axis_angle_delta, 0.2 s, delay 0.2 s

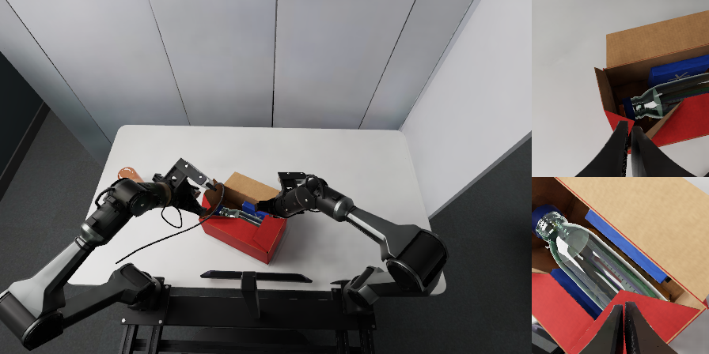R 208 -56 167, 17 40 -90, 20 -91 -36, 0. L 212 153 277, 48 -33 -81, -58 -82 -1, 0. Camera -158 -40 978, 51 1 -86, 2 -100 0

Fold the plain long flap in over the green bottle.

right position: 1.5 -4.4 -1.3; rotation: 0.20 0.51 -0.84 12.0
